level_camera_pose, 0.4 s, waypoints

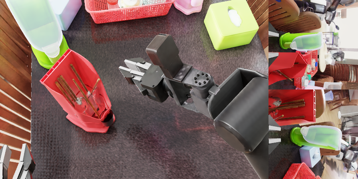R -13 619 319, -72 48 51, 58 0 82, 15. L -229 577 113, -7 28 96, 100 -1 7, 30. Camera 888, 0 92 40, 100 0 0
R497655330428548551558500582015 L443644278493528596600499507030

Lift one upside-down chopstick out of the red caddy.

R476658320429555544555503584015 L442643279496526596600500504030
